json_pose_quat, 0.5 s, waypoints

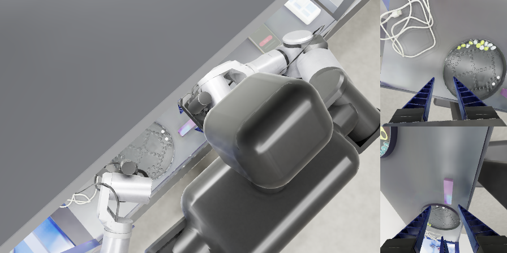R 257 -42 83, 17 14 -98, -99 1 -17, 69. L 274 242 63, 30 5 -95, 28 -96 3, 49. Camera 75 129 1209, 14 -14 -98, -69 -73 0
{"right": {"position": [0.257, -0.042, 0.083], "rotation": [0.108, -0.704, 0.701, -0.010], "gripper": 0.069}, "left": {"position": [0.274, 0.242, 0.063], "rotation": [0.005, -0.978, -0.141, -0.156], "gripper": 0.049}}

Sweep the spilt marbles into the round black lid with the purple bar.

{"right": {"position": [0.255, -0.042, 0.097], "rotation": [0.135, -0.707, 0.693, -0.038], "gripper": 0.075}, "left": {"position": [0.272, 0.242, 0.084], "rotation": [-0.005, -0.967, -0.139, -0.213], "gripper": 0.075}}
